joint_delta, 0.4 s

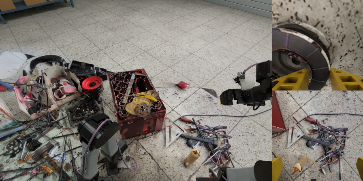R joints -13 78 98 -82 -7 -12, 283 -355 489, 48 1 -88, 1 -100 0, 94. L joints -38 114 16 4 -1 44, 110 228 52, -5 5 -100, -99 -16 4, 26. Camera -128 74 1007, 67 2 -74, 1 -100 -2

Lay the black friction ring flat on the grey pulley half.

L488524472585503476474
